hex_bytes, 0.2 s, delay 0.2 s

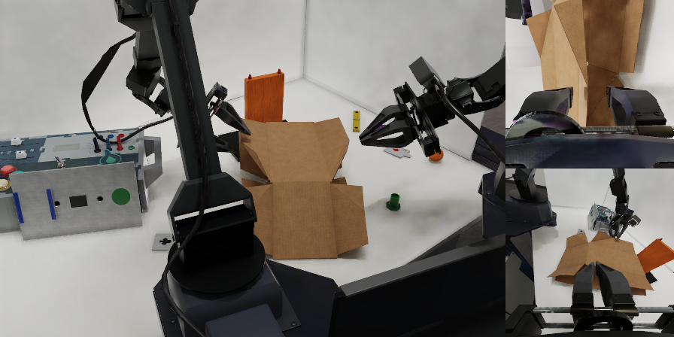R 212 404 699, -91 42 -2, -13 -24 96, 0. L -32 468 802, 83 56 0, -56 83 -6, 41. Camera 586, 0 56 83, 100 0 0

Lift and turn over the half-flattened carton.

7947DC8208257C2834FFF7F8802803800800800694
